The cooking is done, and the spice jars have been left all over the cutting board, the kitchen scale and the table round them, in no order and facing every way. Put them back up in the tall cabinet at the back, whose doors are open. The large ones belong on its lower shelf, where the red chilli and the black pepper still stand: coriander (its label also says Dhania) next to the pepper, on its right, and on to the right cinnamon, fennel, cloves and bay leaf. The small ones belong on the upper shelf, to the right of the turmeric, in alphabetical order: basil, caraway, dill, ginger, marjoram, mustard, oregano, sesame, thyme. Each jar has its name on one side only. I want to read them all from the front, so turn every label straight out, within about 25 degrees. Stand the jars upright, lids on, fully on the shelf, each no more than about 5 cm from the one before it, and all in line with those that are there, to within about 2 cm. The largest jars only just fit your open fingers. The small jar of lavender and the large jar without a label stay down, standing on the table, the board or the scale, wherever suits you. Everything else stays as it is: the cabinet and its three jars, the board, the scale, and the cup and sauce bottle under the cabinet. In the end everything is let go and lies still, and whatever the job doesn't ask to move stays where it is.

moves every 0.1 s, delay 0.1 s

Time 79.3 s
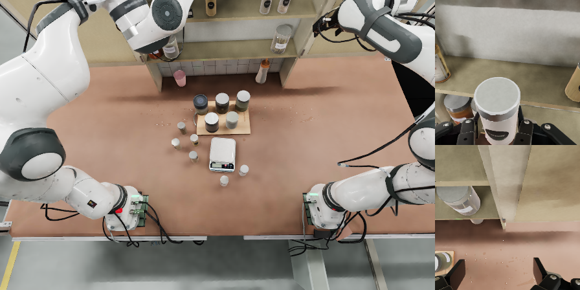C569 R616647430499593536600500503084e636594288 L459625435487556582599500516043e389595292

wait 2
L499500510
L499501520
L496503538
L494506553
L492508564
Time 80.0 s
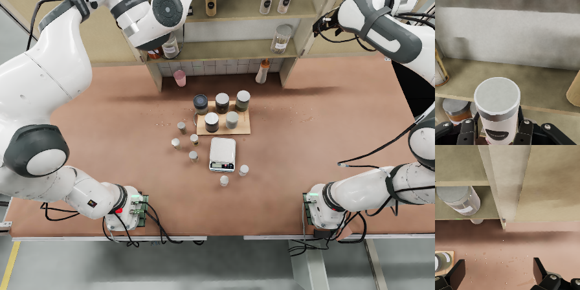C569 R616647430499593536600500503084e636594288 L459625439486556582599500517043e391597295

L493509569
L495509563
L497508554
L499507538
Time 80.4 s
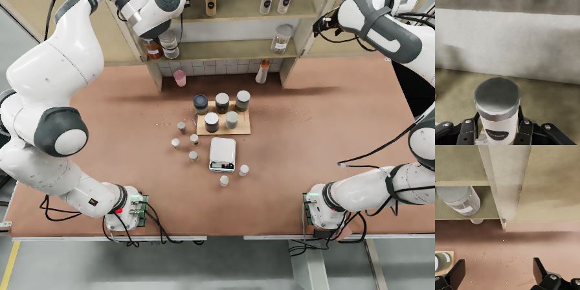C569 R616647430499593536600500503084e636594288 L455629456485557581598501518043e395602306

L500506525
L500504512
L499503504
hold
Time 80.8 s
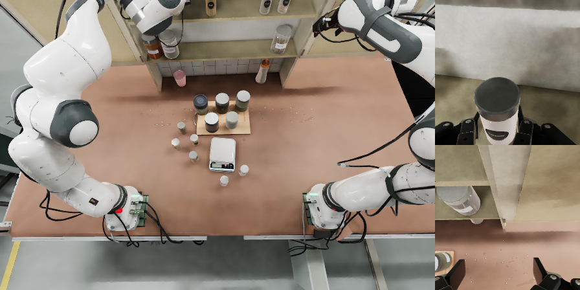C569 R616647430499593536600500503084e636594288 L455632463485557581598501517043e397605312

hold
L498500501
L498500501
L497501500
